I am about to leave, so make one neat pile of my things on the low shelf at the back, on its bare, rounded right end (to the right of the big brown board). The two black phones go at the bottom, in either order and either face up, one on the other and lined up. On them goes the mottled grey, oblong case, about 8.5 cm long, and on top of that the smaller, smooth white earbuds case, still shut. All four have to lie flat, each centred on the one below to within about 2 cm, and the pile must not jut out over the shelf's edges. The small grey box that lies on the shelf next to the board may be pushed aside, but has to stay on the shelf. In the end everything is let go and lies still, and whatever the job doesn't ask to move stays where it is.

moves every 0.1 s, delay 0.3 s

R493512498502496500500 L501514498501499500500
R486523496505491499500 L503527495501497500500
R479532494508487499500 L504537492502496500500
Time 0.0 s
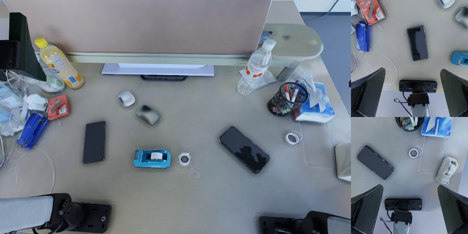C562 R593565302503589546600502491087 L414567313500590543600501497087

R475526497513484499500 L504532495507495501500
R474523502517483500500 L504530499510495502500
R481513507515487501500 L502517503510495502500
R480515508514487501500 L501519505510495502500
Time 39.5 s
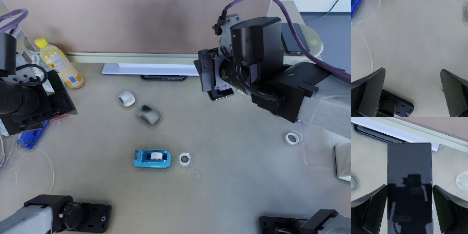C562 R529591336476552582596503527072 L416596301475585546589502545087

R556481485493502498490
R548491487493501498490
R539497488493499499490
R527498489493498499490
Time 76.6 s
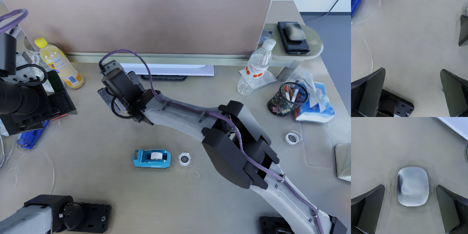C562 R446632343447551568579501561082 L416596301475585546589502545087

R501517502
R501515501
R501512501
R502510501
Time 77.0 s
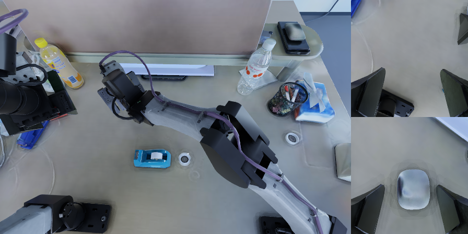C562 R445633343446550568579502561082 L416596301475585546589502545087

R502510501
R502511501
R502511501
R503509501
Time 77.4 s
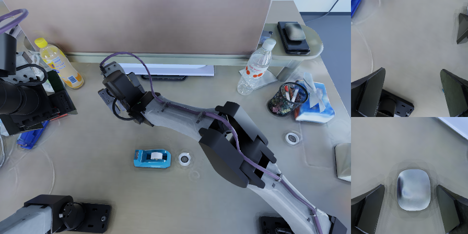C562 R445634344446549568579502561082 L416596301475585546589502545087

R502506500
R500502499
hold
hold
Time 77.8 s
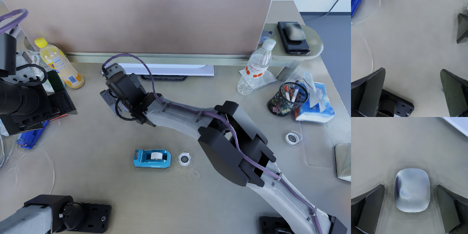C562 R445637344445550567578502563082 L416596301475585546589502545087

hold
R500499499500500500460
R500499499500500501460
R500499499500500500475
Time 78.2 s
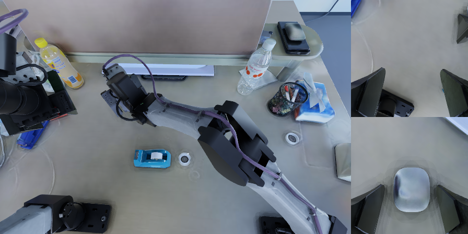C562 R445637344445550567578502563082 L416596301475585546589502545087

R500499499500500500489
R500499499500500500489
R501499500500501500489
R501492500
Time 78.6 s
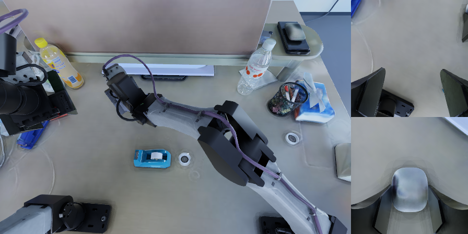C562 R445637344444549567578502563053 L416596301475585546589502545087

R501485500
R501470500
R501455500
R501456500
R499457500
R498457502502500503490
R497457502502500504490
R497457503502500504490
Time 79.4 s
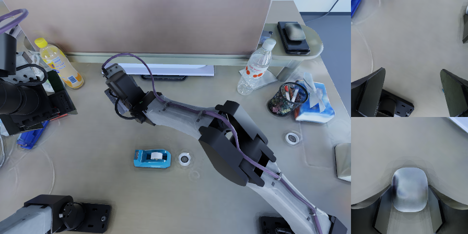C562 R446637343446553566578501563053 L416596301475585546589502545087

R497457502503500504490
R496458503503500505490
R495463504504500505490
R495476504503500504490
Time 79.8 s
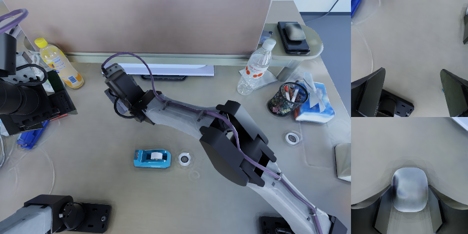C562 R447635343447555565578500563053 L416596301475585546589502545087

R498494502
R500508500
R501512499
R501512499
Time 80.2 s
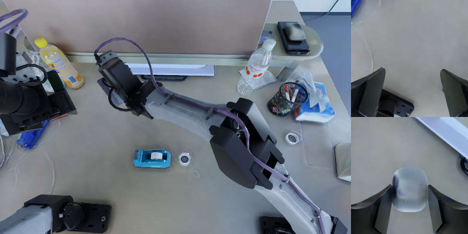C562 R445623344444548567578502563053 L416596301475585546589502545087

R501512499
R501511499
R501511499
R501511499
R501511499
R501511499
R515504499499502499490
R528498498499504499490
R538485498499505500490
R538454505504506505490
R534429512508507510490
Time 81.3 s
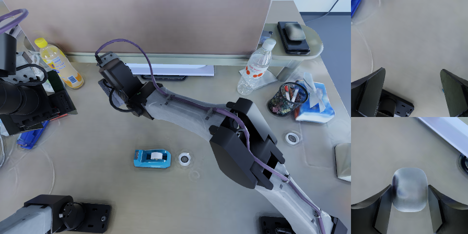C562 R449631342447554565578500563053 L416596301475585546589502545087

R519431512509505511490
R509446510508504510490
R515460506506504507490
R529468502503505504490
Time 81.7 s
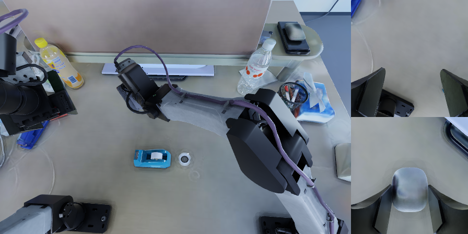C562 R462625342451556567581500559053 L416596301475585546589502545087

R538462501503507503490
R531454507505506505490
R531449508506507506490
R534453505505507505490
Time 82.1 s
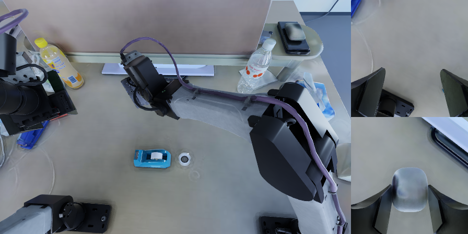C562 R469623341453556568582500557053 L416596301475585546589502545087

R540459502504507504490
R532464503504506504490
R533463503504506504490
R535463501503506503490
